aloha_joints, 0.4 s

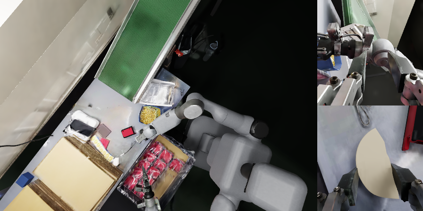R joints -143 -88 76 67 113 -31 -3, 571 118 22, 19 32 -93, 86 -52 0, 47. L joints 16 -6 48 -93 -135 28 52, 470 270 261, 55 -83 7, -18 -3 98, 30. Camera 499 -93 1322, 3 -6 -100, -93 -37 0
[0.279, -0.109, 0.846, -1.617, -2.351, 0.494, 0.909, 0.34, -2.499, -1.531, 1.330, 1.177, 1.968, -0.549, -0.058, 0.53]

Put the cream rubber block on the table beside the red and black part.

[0.279, -0.109, 0.846, -1.617, -2.351, 0.494, 0.909, 0.34, -2.499, -1.533, 1.331, 1.174, 1.970, -0.550, -0.057, 0.67]
